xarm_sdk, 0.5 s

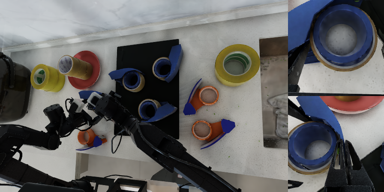R 374 214 72, 56 70 -44, 78 -63 0, 3. L 328 269 48, 53 -42 -74, -61 -79 1, 100. Camera 277 -211 719, 12 34 -93, -3 -94 -34
right.set_servo_cartesian([374.0, 214.4, 71.6, -179.6, -63.8, 50.8])
right.set_gripper_position(22)
left.set_servo_cartesian([328.4, 268.7, 48.5, 178.9, -42.5, -36.8])
left.set_gripper_position(840)

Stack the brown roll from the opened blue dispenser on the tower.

right.set_servo_cartesian([373.9, 214.4, 71.6, -179.9, -63.7, 51.0])
right.set_gripper_position(0)
left.set_servo_cartesian([342.2, 260.2, 30.5, 179.2, -42.9, -37.3])
left.set_gripper_position(814)
